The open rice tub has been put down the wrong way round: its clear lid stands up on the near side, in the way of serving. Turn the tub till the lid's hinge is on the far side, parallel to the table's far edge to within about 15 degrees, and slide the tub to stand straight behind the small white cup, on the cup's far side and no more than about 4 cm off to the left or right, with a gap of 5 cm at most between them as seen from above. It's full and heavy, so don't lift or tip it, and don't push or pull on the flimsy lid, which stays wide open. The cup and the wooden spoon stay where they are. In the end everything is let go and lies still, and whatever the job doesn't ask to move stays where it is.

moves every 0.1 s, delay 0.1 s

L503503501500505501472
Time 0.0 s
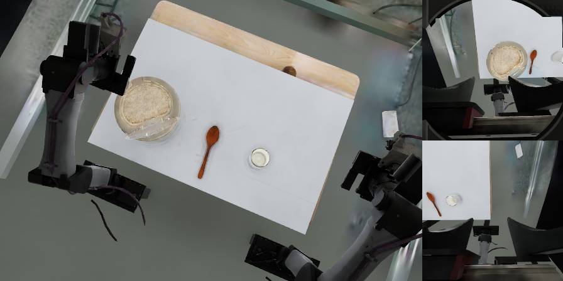C580 R599732267518589543592500461087 L435733336518589541592500461087

L505506502500509502472
L509510504499516504484
L514512506500522504500
L516514507500526504500
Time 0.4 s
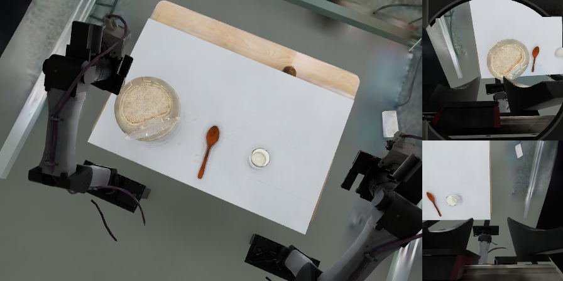C580 R599732267518589543592500461087 L436735336518590539589502454060

L517514507500528504500
L518513507500529504500
L518514507500529504500
L518514507500529504500
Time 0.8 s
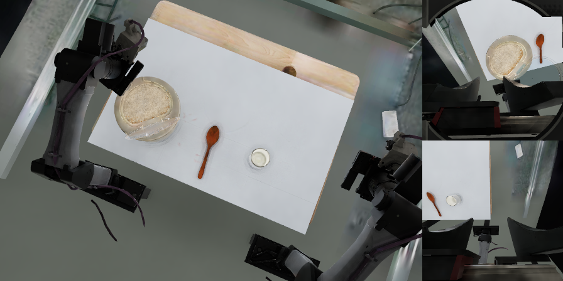C580 R599732267518589543592500461087 L440740338522592531574505433060

L518514507500529504500
L518514508500529503500
L518514507500529503500
L518514507500529503500
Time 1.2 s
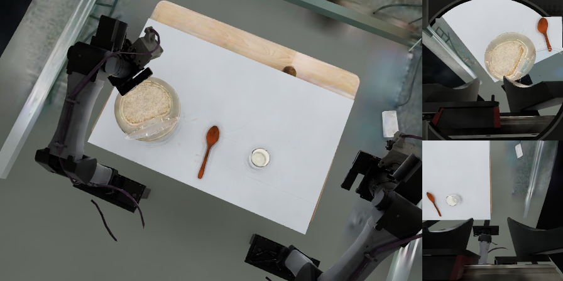C580 R599732267518589543592500461087 L444744340525594523554507416060

L519515506500529503500
L518515506500529503500
L518515506499529503500
L518515506499529503500
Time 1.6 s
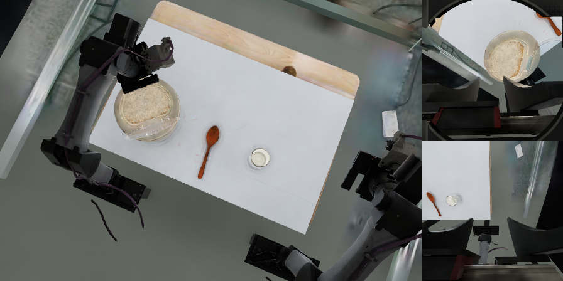C580 R599732267518589543592500461087 L448750342525596514526508404060

L518514506499529503500
L519512506500529503500
L519510506501529502500
L519508507501529502500
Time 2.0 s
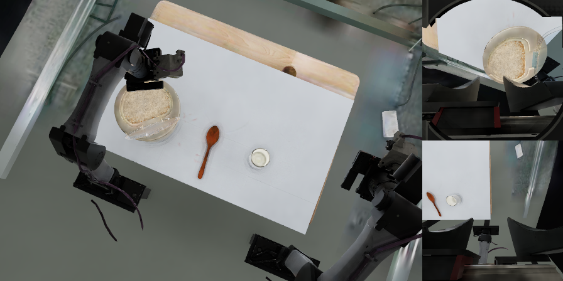C580 R599732267518589543592500461087 L453756343522597504499504400060

L518507508501528502500
L515503508502521501500
L513502507502519500500
L511501506502517500500
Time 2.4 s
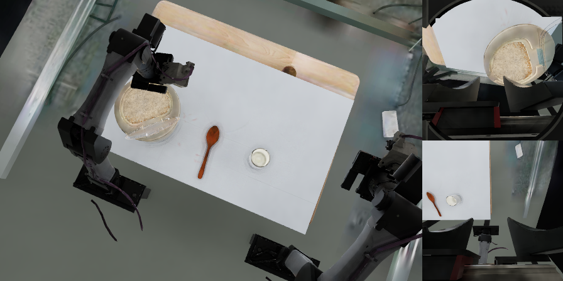C580 R599732267518589543592500461087 L456759344520598498478503402060

L512501507502516501500
L511501506502514501500
L511501506502514501500
L510501506502514501500
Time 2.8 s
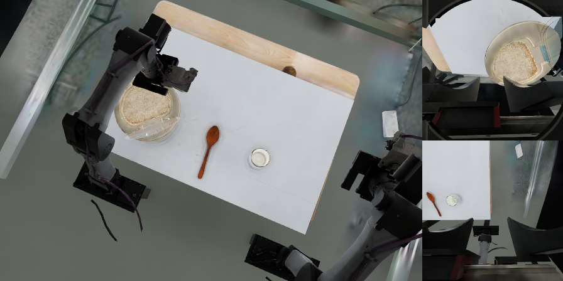C580 R599732267518589543592500461087 L458761345517598495465502406060

L511502506502514501500
L509500505501511500500
L507498504501507499500
L506496504502504499500
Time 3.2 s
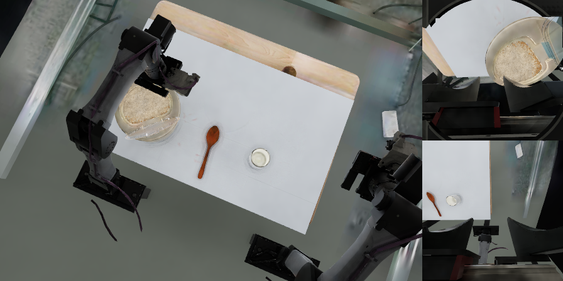C580 R599732267518589543592500461087 L459763346515599493455501411060

L506496504502503498500
L505496504502502498500
L505496503502502498500
L505497502
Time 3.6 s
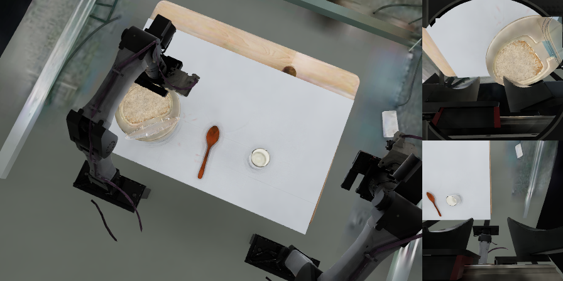C580 R599732267518589543592500461087 L459763346515599494454501411060

L504498501
L503498500
hold
hold
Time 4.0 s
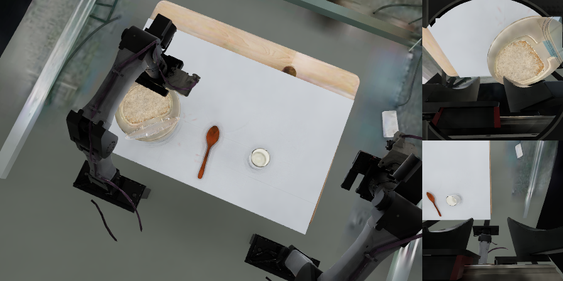C580 R599732267518589543592500461087 L460762346516599495453503412060

hold
hold
hold
hold
hold
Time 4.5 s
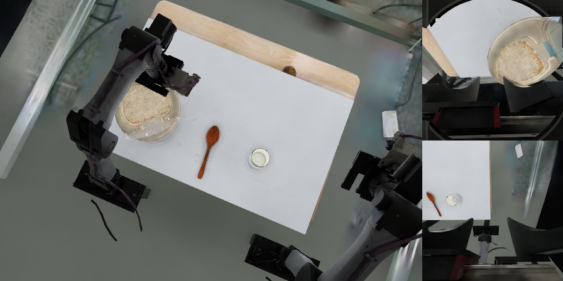C580 R599732267518589543592500461087 L460762346516599494453503412060

L504508497498500501500
L508516494497501502500
L507523494497500502500
L502527495496499502500
L496525495496498503500
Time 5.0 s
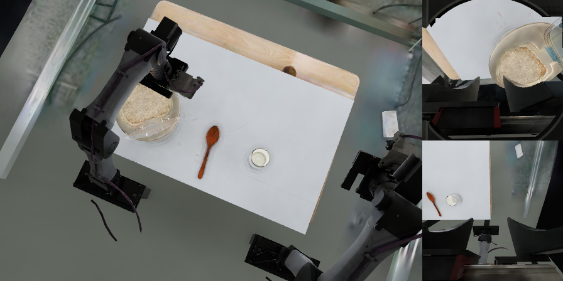C580 R599732267518589543592500461087 L464766346516599493450502413060

L496520495496498503500
L496517496497498502500
L496516496498498502500
L496516496498498502500
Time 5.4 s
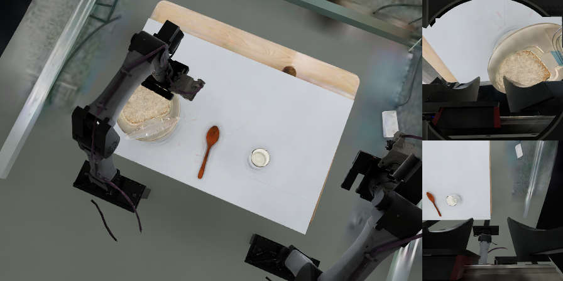C580 R599732267518589543592500461087 L463770346515599492450500413060

L496514496498498502500
L496513496
L496514496
L495512495498498501500
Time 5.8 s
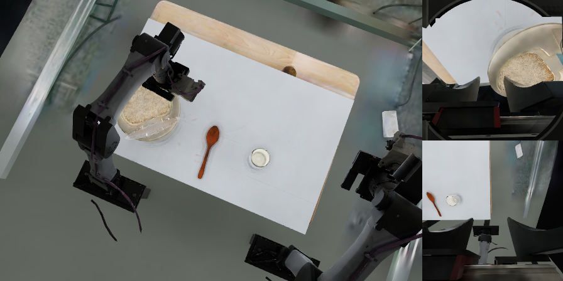C580 R599732267518589543592500461087 L464772346515599492450500413060

L495512495498498502460
L496512495498498502460
L497512497498499501460
L499510501500500500474
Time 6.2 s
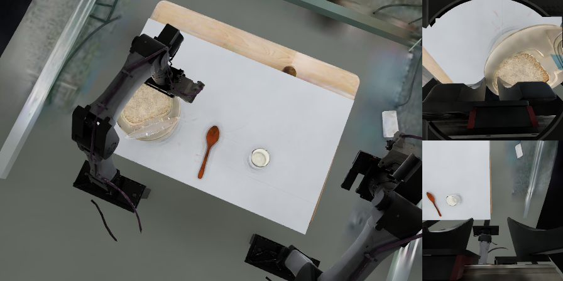C580 R599732267518589543592500461087 L462773344514599490452498413027

L499510501500500500474
L499510501500500500474
L499510501
L499510501
L499510501
L499510501
L499510501
L499510501
L499510501
L499510501
L504508509502496498490
L509506518505493496490
L516504529508487493490
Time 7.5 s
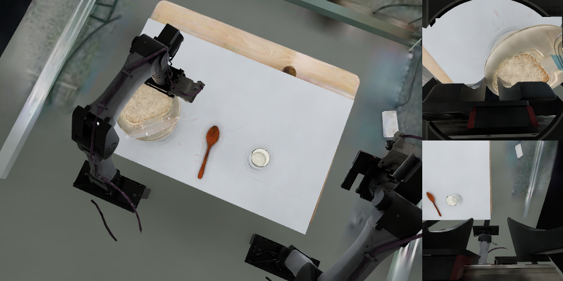C580 R599732267518589543592500461087 L463773344514599490453498412027

L522500540510482490490
L523500544509478489490
L522497544507475490490
L521500539505474490490
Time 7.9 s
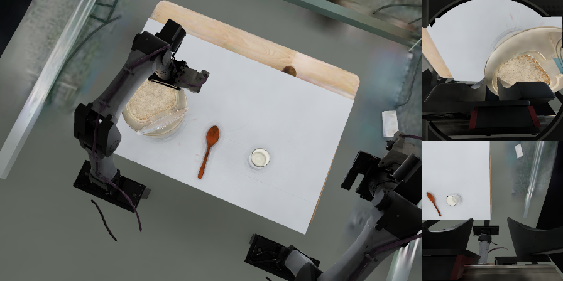C580 R599732267518589543592500461087 L466772350517598497467503406026

L521501542504469490490
L521500539504470490490
L520499535502471491490
L518501532501472492490
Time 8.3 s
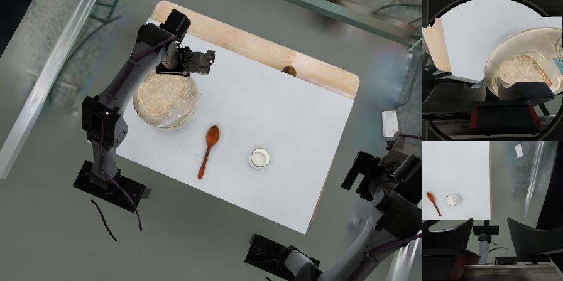C580 R599732267518589543592500461087 L470772357520598504491506401025

L515499529500472492490
L516498536500466491490
L520498536501462490490
L521498531502465490490
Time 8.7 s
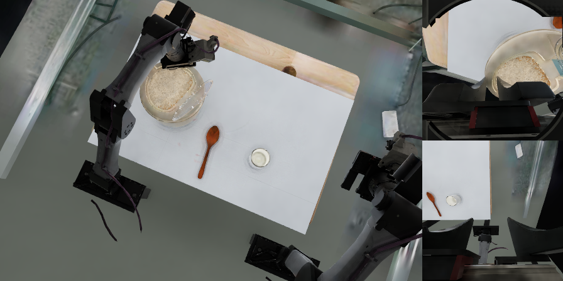C580 R599732267518589543592500461087 L473772362519598505511503401026

L520497525501468491490
L520496520499470491490
L522497517498471491490
L525499514499472491490
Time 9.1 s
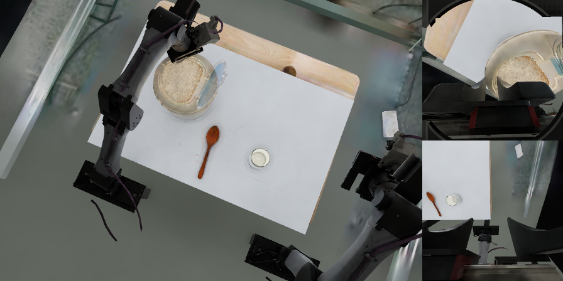C580 R599732267518589543592500461087 L476772368519598510537502407026

L529499514499470491490
L537500521502467488490
L541499520504469486490
L550496517504464484490
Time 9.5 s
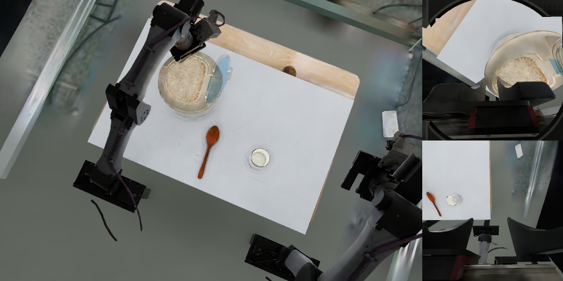C580 R599732267518589543592500461087 L478772368515598510549501413026

L551498510502461484490
L545500492496467487474
L546501485494471487474
L547503483493474488474
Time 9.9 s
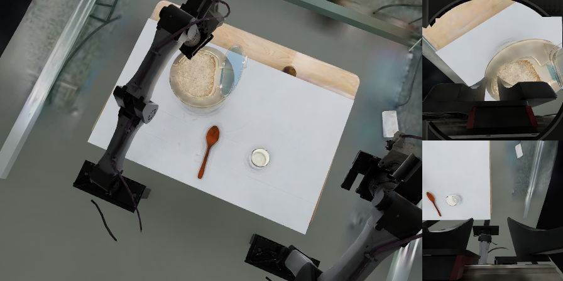C580 R599732267518589543592500461087 L486771370517596521572503430027

L548504481493475488490
L551505477492477487490
L556504473491477486490
L561506468491478485490
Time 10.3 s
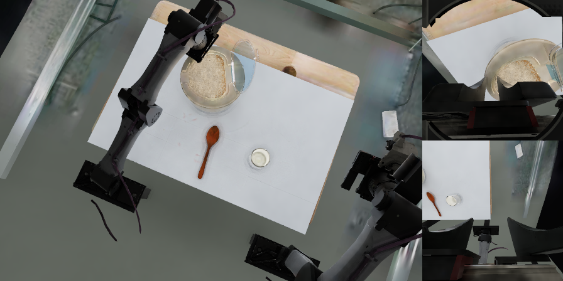C580 R599732267518589543592500461087 L491771368512596525583504445027

L564507464490479484490
L567505459489480484490
L570507459489481482490
L563507463488481483490
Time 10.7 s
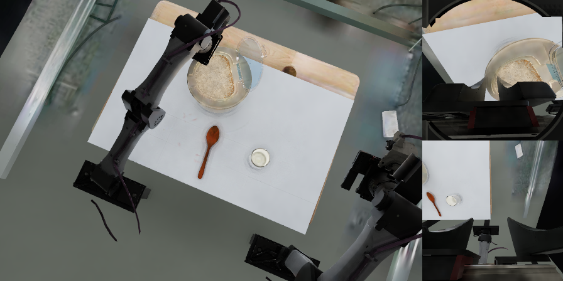C580 R599732267518589543592500461087 L495771365508595529589506455027

L565506459487485481490
L566507452485484482490
L561509456485484482490
L564510448484485483490
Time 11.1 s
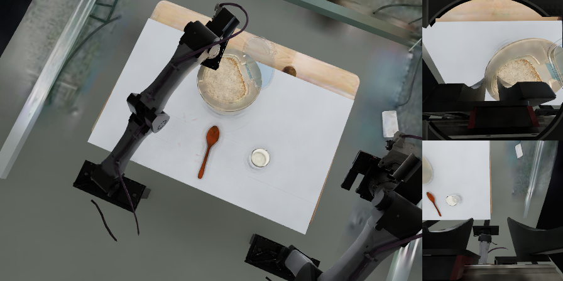C580 R599732267518589543592500461087 L500771361508595530593504464026

L557512454485490484490
L558512449484489484490
L560514443484488484490
L555514447484491485490
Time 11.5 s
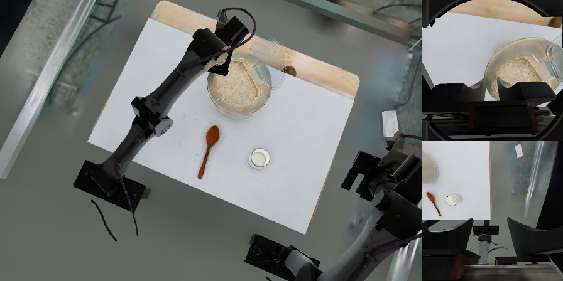C580 R599732267518589543592500461087 L506771356508595531597500476027

L551514451484494485490
L554513444483494484490
L549510447483495486490
L555509439483493485490
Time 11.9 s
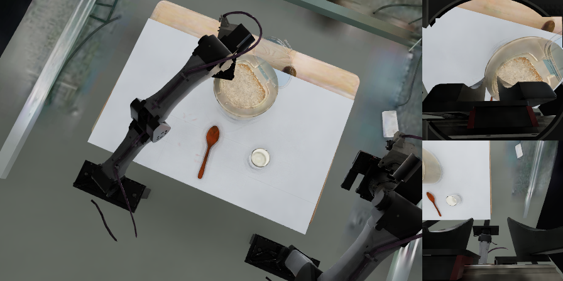C580 R599732267518589543592500461087 L510771353508594533598498482027

L553508443483495485490
L558508438483494484490
L553509445484496485490
L555508441484494485490
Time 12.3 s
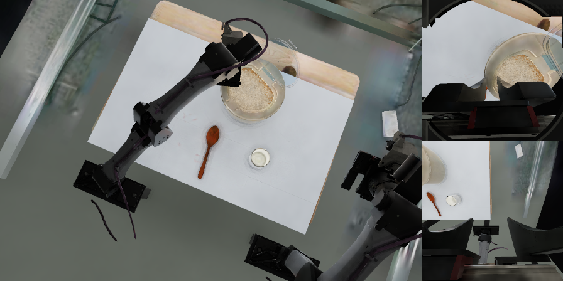C580 R599732267518589543592500461087 L515771345509594532599494490026

L553507445484497485490
L557507438484493484490
L554506443484497484490
L556506438483496484490
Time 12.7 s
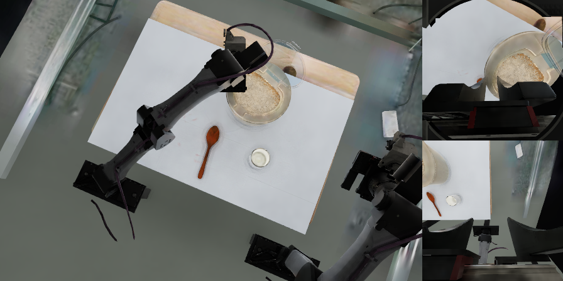C580 R599732267518589543592500461087 L520771341509594533600491497027

L549506444483498486490
L553507439483496485490
L549509446484499486490
L551510441484498486490
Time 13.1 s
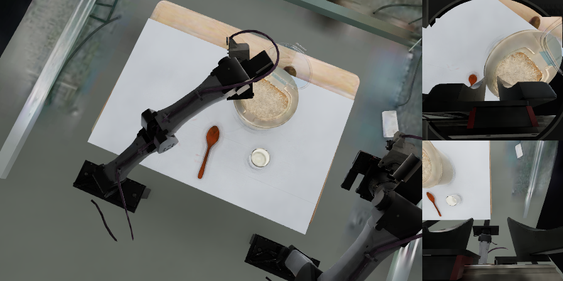C580 R599732267518589543592500461087 L525771336511594532599487505027

L547511446485500487490
L543511450485500488490
L543511447484500488490
L544510443484499488490
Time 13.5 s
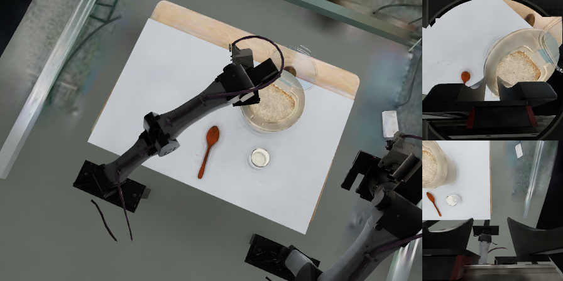C580 R599732267518589543592500461087 L529771332513594532598484509028

L546510441484499488490
L545508441484500489490
L546507440484502488490
L543507444484501488490
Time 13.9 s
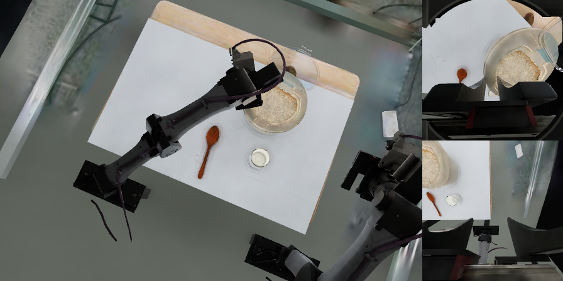C580 R599732267518589543592500461087 L531771330513594532597482513028

L542508446485503489490
L544508445484504488490
L542508446484503489490
L541507446485503489490
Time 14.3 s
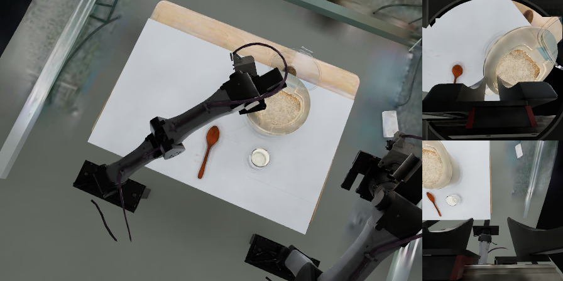C580 R599732267518589543592500461087 L533771327514594531597480517028

L539509449485504490490
L536506451486504491490
L533506454486505492490
L532506456487506492490
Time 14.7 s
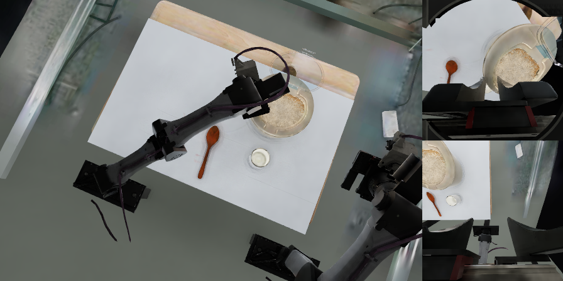C580 R599732267518589543592500461087 L536771324515594530595478521028

L530504457487507492490
L530505458487507493490
L500500500500500500490
hold
L502500498
L502500498
L502500498
L502500498
L502500498
L502500498
L502500498
L502500498
L502500498
L502500498
L501500498500500500532
L501499498500500499532
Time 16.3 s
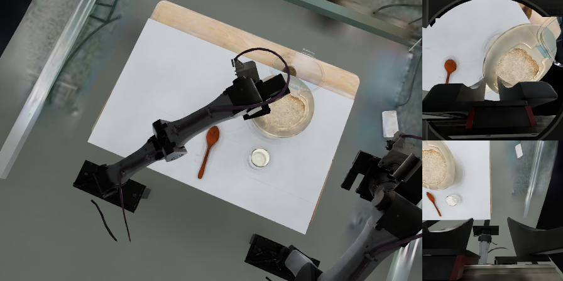C580 R599732267518589543592500461087 L536771323516594530595477521032

L500498499500500500527
L494498505
L491494511503497501500
L491490512503497501500
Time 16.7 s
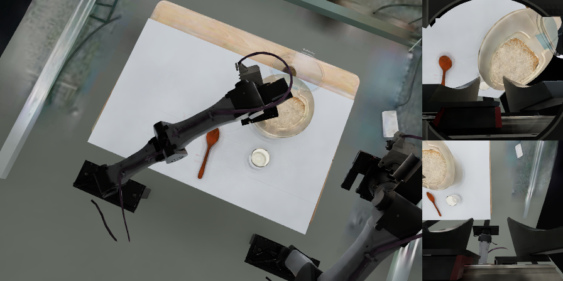C580 R599732267518589543592500461087 L539771320519594527595475519059

L489478511504497499500
L486466510505497496500
L476450506506497496500
L466435501506497495500
L459427498507497494500
L456428497507496493500
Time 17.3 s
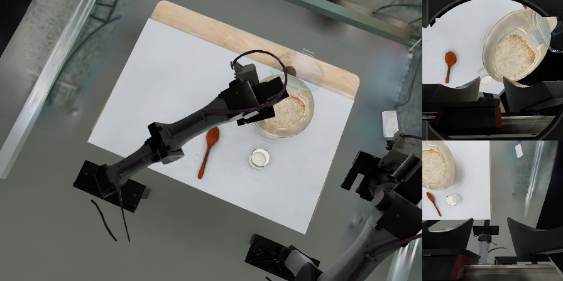C580 R599732267518589543592500461087 L534761317521594527595473519059

L465450501506496495500
L478472507505496497500
L487491510504496501500
L490500512503496503500
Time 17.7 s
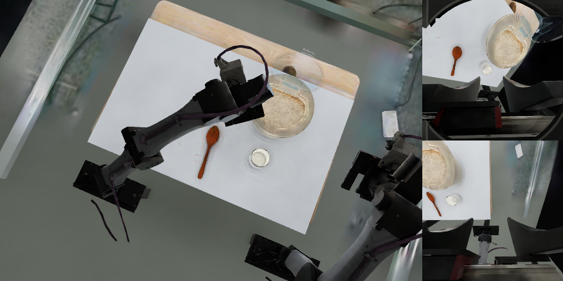C580 R599732267518589543592500461087 L527746314528591530592466518059

L490499512503496502500
L491499512503496502500
L491498510503497502500
L493494509503497500500
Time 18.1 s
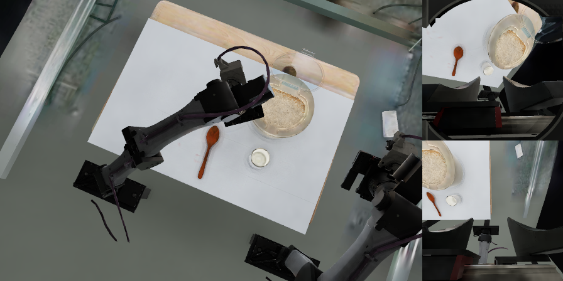C580 R599732267518589543592500461087 L527747315526591531593467518059

L494494508502498500500
L495494505
L498493503
L501496501
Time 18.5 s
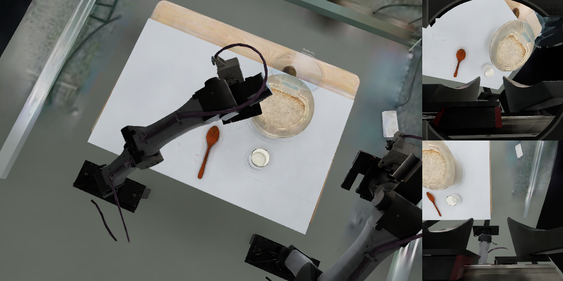C580 R599732267518589543592500461087 L525746316525591533593468519059

L501497500
hold
hold
L500502500
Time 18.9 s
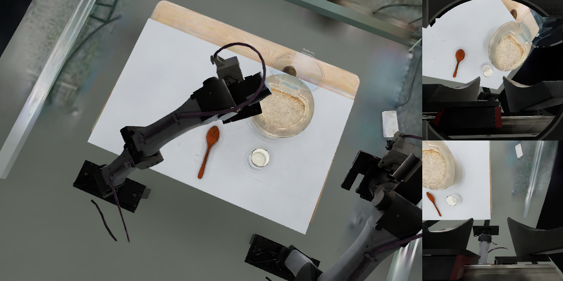C580 R599732267518589543592500461087 L525745317526591533592466519059

L500503500
L500503500
L500503499
L501503499
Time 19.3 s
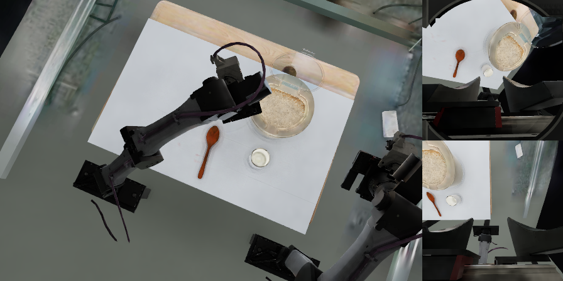C580 R599732267518589543592500461087 L525745317526591533592466519059

L501503499
L501502499
L501502499
L501502499
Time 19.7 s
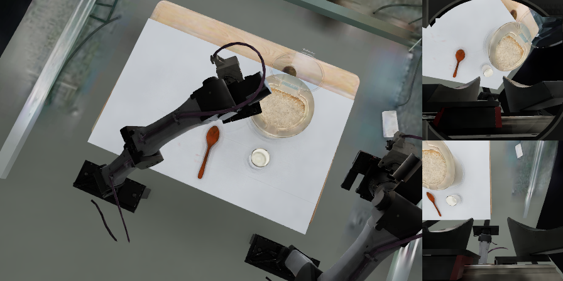C580 R599732267518589543592500461087 L525745317526591533592466519059

L501502499
L501502499
L501502499
L501502499
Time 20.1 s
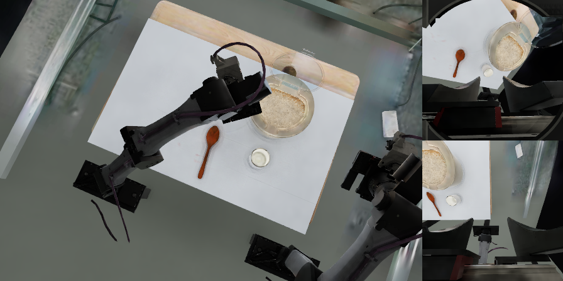C580 R599732267518589543592500461087 L525745317526591533592467519059

L501502500
L501502500
L501502500
done
